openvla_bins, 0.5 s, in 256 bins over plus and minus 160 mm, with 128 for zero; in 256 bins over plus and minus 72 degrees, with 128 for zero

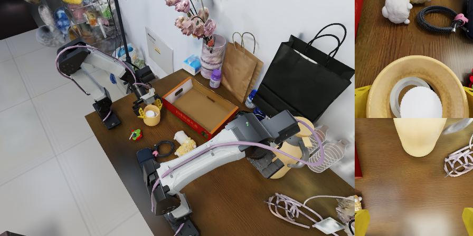R 246 112 660, 36 30 88, 57 68 -46, 94. L -128 -27 1056, 47 87 14, -77 48 -43, 83. Camera 909, 0 -59 -81

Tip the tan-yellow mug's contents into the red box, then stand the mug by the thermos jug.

128 128 128 128 128 128 255 158 70 104 159 121 117 183
